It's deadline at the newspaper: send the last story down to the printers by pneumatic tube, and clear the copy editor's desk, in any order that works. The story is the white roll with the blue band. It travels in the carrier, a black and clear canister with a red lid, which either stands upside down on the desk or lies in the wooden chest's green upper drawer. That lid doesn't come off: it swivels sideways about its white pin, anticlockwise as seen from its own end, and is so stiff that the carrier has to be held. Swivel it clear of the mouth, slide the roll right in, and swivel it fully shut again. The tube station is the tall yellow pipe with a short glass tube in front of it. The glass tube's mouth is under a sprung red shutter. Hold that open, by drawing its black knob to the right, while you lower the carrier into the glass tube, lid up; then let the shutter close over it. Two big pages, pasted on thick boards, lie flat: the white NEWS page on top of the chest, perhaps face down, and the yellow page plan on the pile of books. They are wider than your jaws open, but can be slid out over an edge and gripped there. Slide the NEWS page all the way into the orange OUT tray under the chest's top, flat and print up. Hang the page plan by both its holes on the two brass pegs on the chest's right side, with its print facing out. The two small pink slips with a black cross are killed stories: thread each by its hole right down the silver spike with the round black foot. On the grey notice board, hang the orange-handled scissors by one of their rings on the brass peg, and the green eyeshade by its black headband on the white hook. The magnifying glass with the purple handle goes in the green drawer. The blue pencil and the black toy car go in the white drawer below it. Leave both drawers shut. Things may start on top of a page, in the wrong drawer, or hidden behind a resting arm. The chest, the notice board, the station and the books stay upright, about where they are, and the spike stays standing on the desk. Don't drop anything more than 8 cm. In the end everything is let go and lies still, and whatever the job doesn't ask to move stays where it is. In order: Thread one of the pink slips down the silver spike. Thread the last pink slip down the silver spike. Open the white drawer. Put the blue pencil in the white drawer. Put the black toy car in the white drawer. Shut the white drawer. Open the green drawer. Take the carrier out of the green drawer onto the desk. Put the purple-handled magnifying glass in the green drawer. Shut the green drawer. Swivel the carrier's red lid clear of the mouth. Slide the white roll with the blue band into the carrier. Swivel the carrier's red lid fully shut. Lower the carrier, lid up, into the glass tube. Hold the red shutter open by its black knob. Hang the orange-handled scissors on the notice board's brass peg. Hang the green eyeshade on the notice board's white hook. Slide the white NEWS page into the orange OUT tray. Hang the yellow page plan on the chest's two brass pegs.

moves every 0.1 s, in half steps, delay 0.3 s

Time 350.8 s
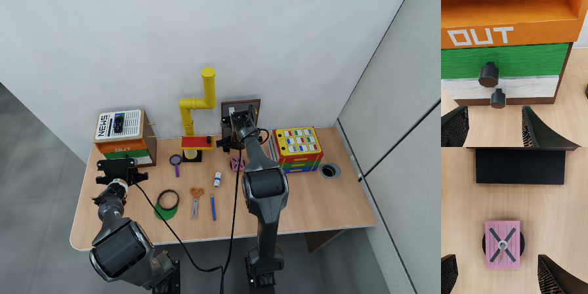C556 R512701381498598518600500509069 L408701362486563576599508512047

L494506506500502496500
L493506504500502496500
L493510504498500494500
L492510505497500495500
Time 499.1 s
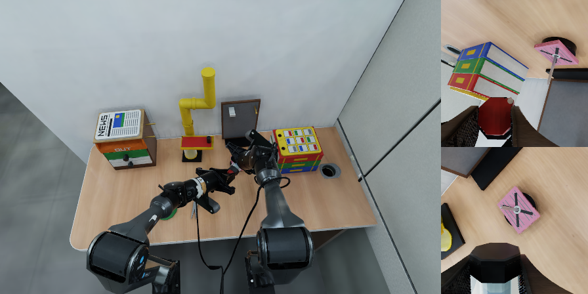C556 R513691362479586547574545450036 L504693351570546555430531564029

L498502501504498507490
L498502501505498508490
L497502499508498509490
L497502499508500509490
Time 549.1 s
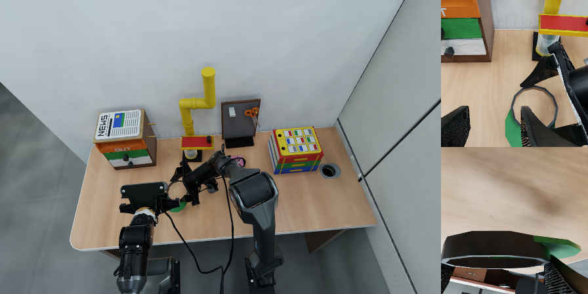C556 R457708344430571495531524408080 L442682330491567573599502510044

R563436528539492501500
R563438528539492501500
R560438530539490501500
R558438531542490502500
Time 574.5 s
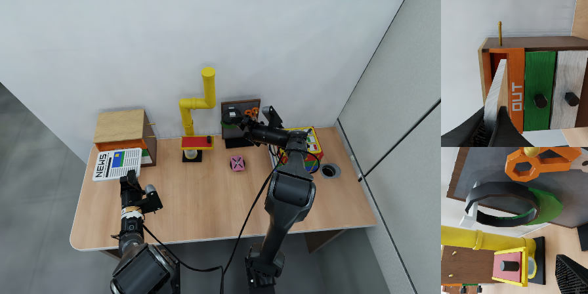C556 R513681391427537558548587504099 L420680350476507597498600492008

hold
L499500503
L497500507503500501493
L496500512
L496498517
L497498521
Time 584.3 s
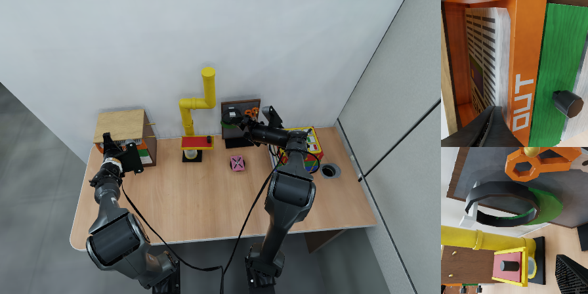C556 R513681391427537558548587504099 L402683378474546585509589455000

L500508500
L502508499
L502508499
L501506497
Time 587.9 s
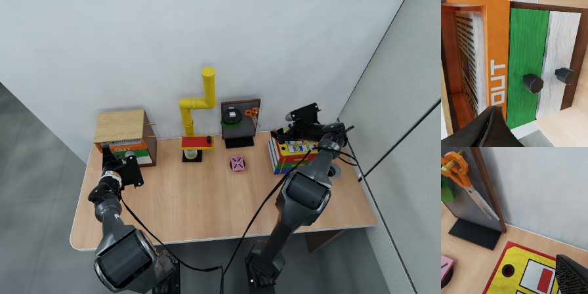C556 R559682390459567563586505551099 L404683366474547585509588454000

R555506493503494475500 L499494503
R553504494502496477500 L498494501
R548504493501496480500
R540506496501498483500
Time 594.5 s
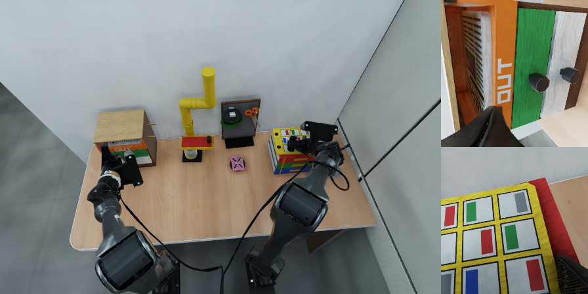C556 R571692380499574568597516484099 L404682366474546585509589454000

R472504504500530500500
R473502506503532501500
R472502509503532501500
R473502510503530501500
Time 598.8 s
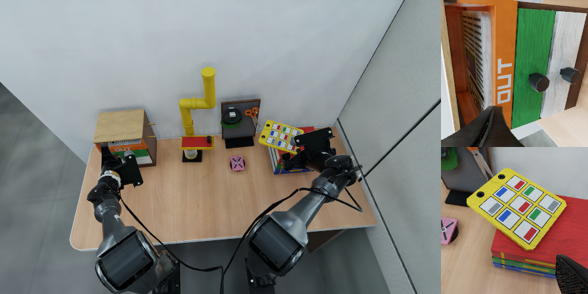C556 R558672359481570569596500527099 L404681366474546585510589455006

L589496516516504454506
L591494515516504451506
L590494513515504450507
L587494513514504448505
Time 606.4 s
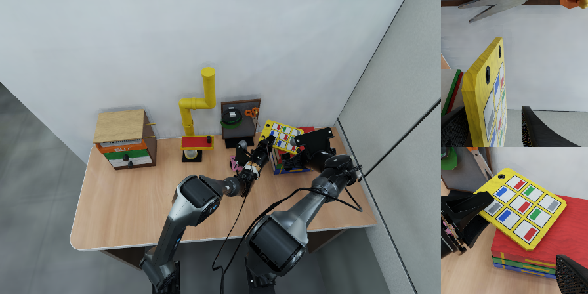C556 R558672359481570569596500527099 L543696387558507581505400505046

L496502505498500501489
L496500505500500500493
L495500503500500500493
L495500503500500500493
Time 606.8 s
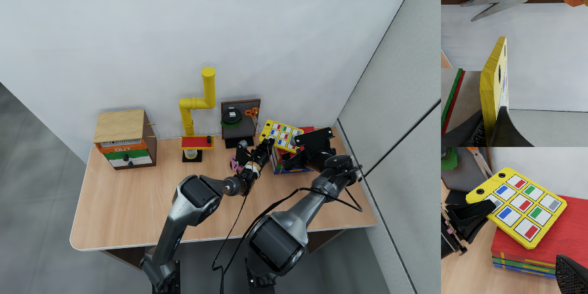C556 R558672359481570569596500527099 L543696388558508581506400506008

hold
hold
hold
hold
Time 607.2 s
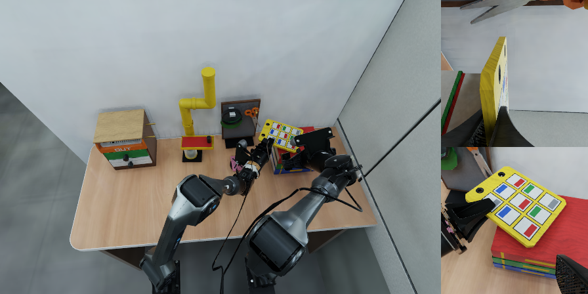C556 R558672359481570569596500527099 L543696388558508581506400506008

L498488497
L497476495
L489460483499502503493
L480446473502502506493
L465446456504504509493
L455454446504506514493
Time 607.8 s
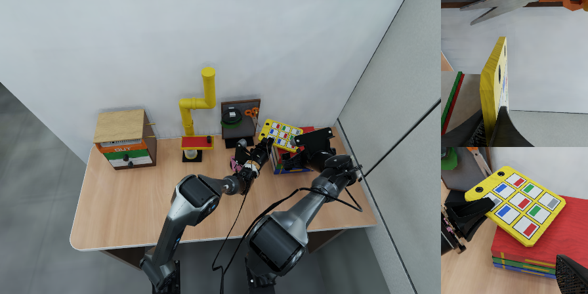C556 R558672359481570569596500527099 L542694387559510580507401508008

L448466441505506518493
L444472439506506520493
L440474441508504519493
L437478443508502519493
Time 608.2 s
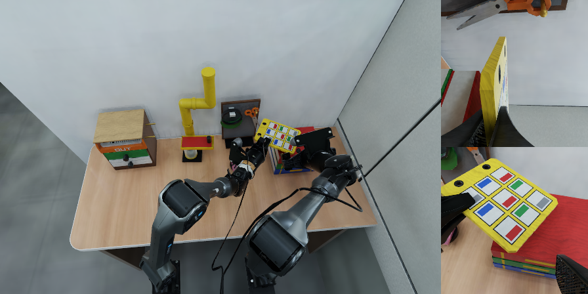C556 R558672359481570569596500527099 L535687380560513579513401507008

L432480451510500520493
L428482456511500521493
L423482466512496523493
L421482470514494522493
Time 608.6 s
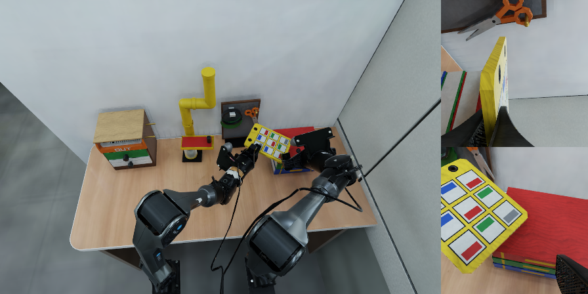C556 R558672359481570569596500527099 L523683370559518579525403503008

L418482480517492522493
L416484485517490522493
R487500501501496502500 L416482492517488522493
R472498501501492502500 L417480497517486522493
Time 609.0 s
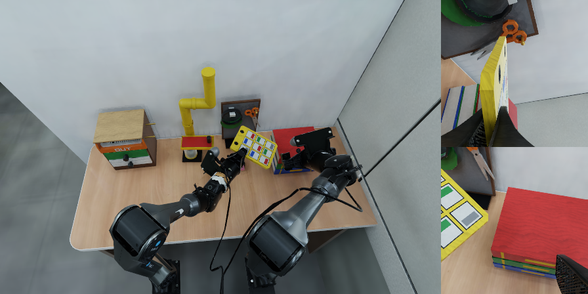C556 R558672359481570569596500527099 L509681367554519582537407497008

R448496505503486505500 L417478501518484524493
R426494507506480506500 L416478502518482524493
R413494506508476505500 L416478502518480524493
R408492505508476505500 L416478502517480522493
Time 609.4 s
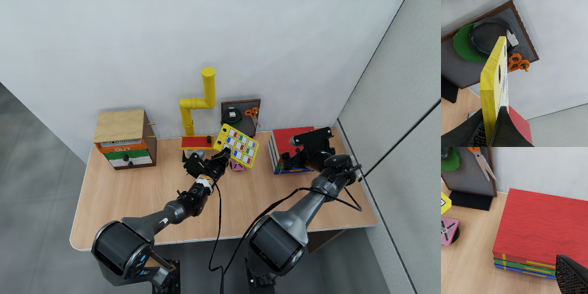C556 R554672360477569569595501530099 L495678367544518588549413493008

R410492504508476505500 L415478501515478523493
R411490505508476505500 L413478502515478523493
R412490504508478505500 L412480497515476526493
R412490504509478506500 L413482494515476526493
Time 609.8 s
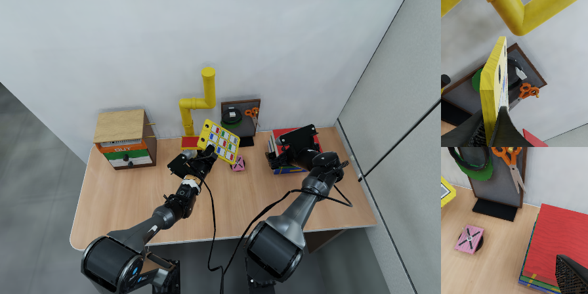C556 R540671361466566567590503543099 L480674368532514594561421491008

R413492506509478506500 L412484490514476529493
R417492508509478506500 L411484488512474530493
R417490508509480503500 L413486487512474533493
R417490508509480503500 L415488486510474537493
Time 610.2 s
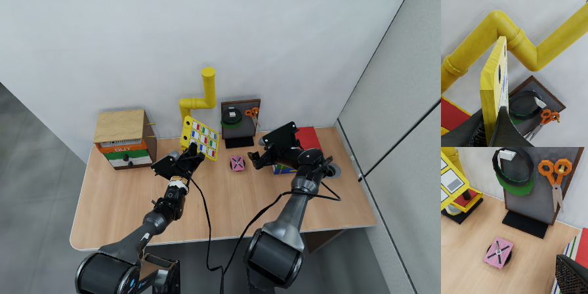C556 R527669363455562564584505554099 L467672368519512597572431494008

R419492507509480503500 L420498487506476539493
R419492507508480505500 L425504491503478541493
R420494509508480505500 L437516505499482543493
R418496510508480505500 L446522520496486545493
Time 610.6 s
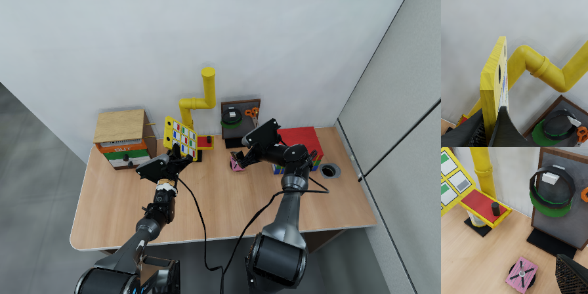C556 R513668364445558560576505565099 L453671366504511599585447503008

R419494512509480506500 L460536538493492545493
R420490513510480505500 L469540551491496544493
R422488515510480505500 L477538560492500539493
R422486515510480505500 L482538564492502536493
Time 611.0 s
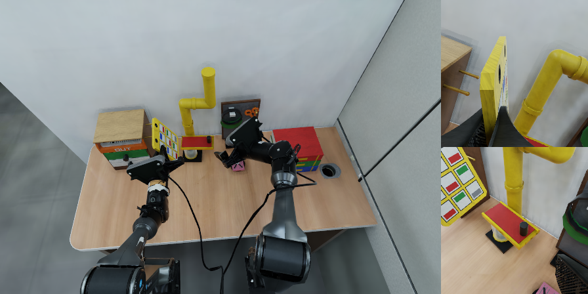C556 R497667365434554553565505576099 L442678369491516598595472513008

R448490512508488502500 L491520544498502523493
R453492512508490502500 L495512532501502516493
R454492511507488503500 L496504524502500511493
R455492512507488503500 L495504522503500508493
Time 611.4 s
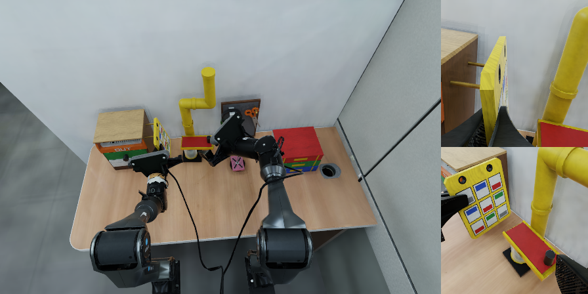C556 R485666367428550547557504582099 L439685377489522597599490513008

R469494508506492501500 L496498517504500507493
R476494506506494501500 L498500518504500507493
R476494506506496501500 L497502521503502508493
R477494508506496501500 L495504522503502508493
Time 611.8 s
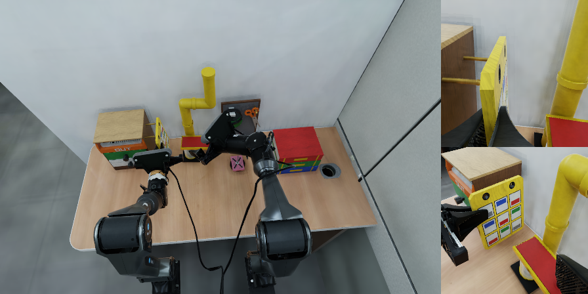C556 R479665368424548543551503586099 L438688379489523597599495513008

R484494505 L496498517503502505493
R494496506 L500496514503500505493
R499496506 L500496514503500505493
R500498504 L500498514503500505493
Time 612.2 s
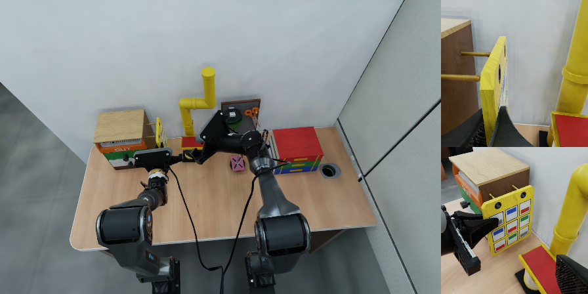C556 R475665368422547542549503587099 L437690382489524596599498512008

R500498504 L497500514505500504493
R500498504 L495500515505500504493
R500498504 L497496514505500504493
L499492510505500504493
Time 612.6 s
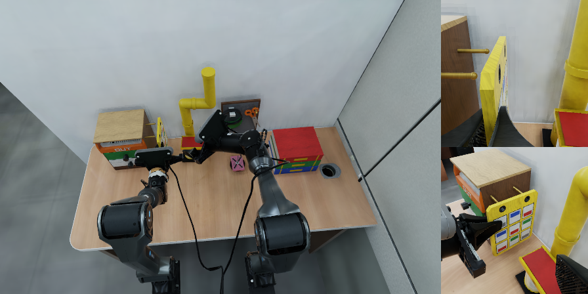C556 R475665369422547542549502587099 L437692383489525596599501512008

L500488507506500501493
L500488507506500501493
L502488506507500500493
L500488504507500500493
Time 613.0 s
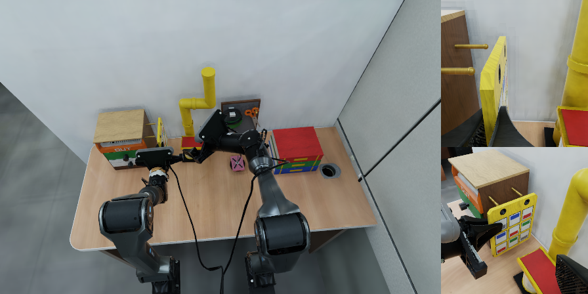C556 R475665369422546543549501587099 L437693384488526596599502511008

L500490504
L499492503
hold
hold
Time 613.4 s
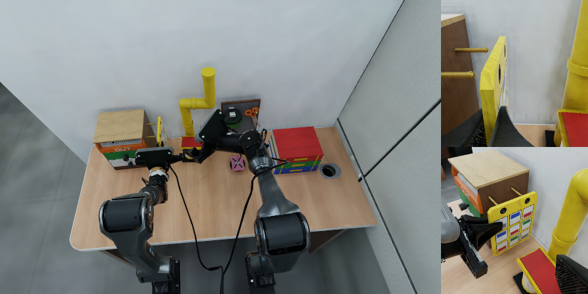C556 R475665369422546543549501587099 L437692385488523597599502512008

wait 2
L499502498
L495502496
L492504495
L491506494
L494508494
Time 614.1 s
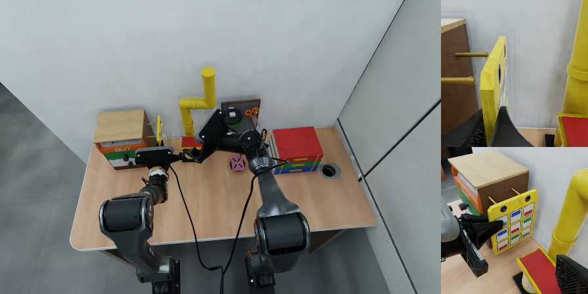C556 R475665369422546543549501587099 L436691385488522597599502512008

L498508494
L500508496
L501510494
L501510494
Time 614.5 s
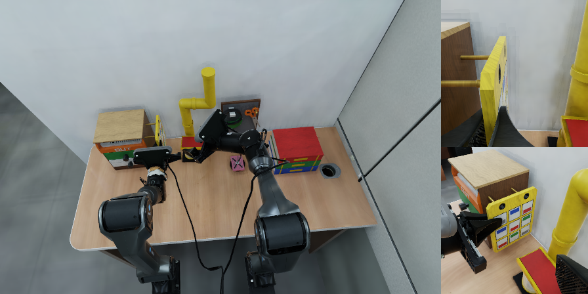C556 R475665369422546543549501587099 L435691385488521597599502512008

L501510494
L500508496
L499504498
hold
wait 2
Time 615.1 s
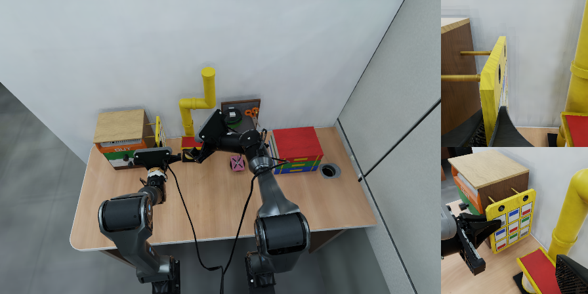C556 R475665369422546543549501587099 L435692384488522597599502511008

L499500498
L496500498
L494502499
L493502497
L492500498
L492500498
L490500499
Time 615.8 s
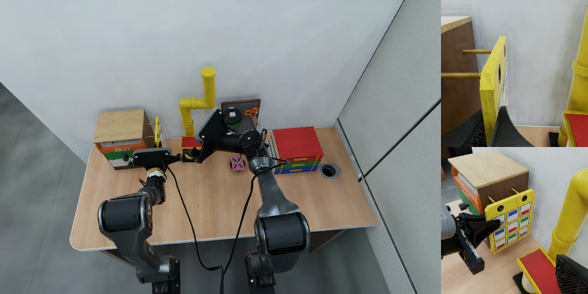C556 R475665369422546543549501587099 L434692384488523597599502512008

L490500499
L490498499
L487498499
L483498499
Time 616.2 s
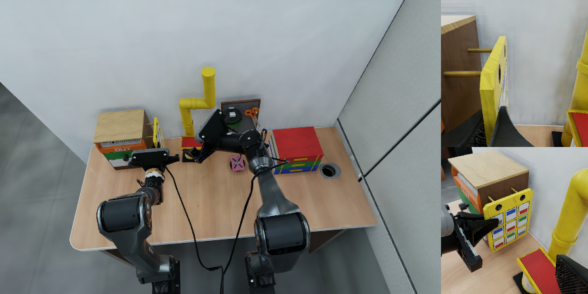C556 R475665369422546543549501587099 L433692384489523597599502511008

L477498498
L478498500
L486498500
L494498502
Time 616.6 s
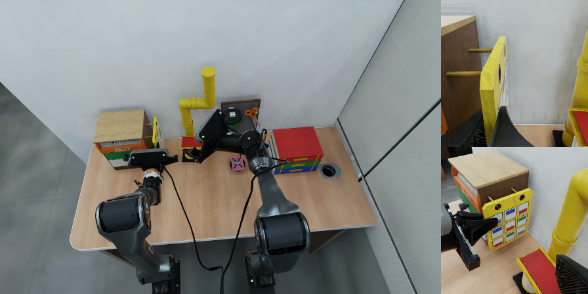C556 R475665369422546543549501587099 L431692383489523597599502511008

L497496502
hold
hold
hold
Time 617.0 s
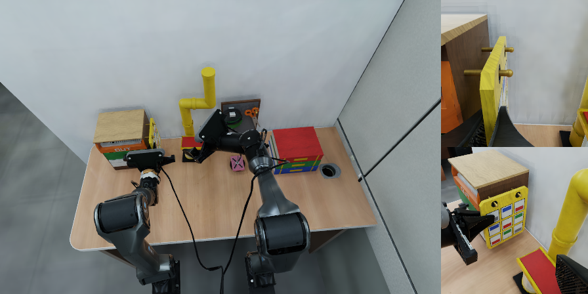C556 R475665369422546543549501587099 L430693383488523597599502512008

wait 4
L499498503502500499514
L499498503502500499509
L500500493500500500505
L502506484
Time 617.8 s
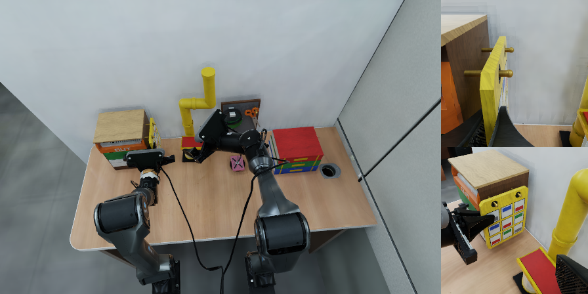C556 R475665369422546543549501587099 L430692383489522597599502511011

L505508468492500498500
L507508452489500498500
L508508442484500498500
L507510441480500499500
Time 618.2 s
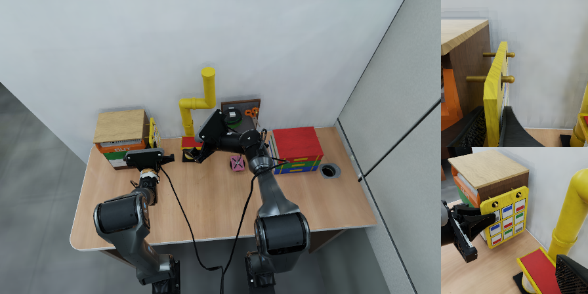C556 R475665369422546543549501587099 L429690382488521597599501512017

L506512453482500498500
L506512461482500498500
L505510463483500496500
L505510463483500496500
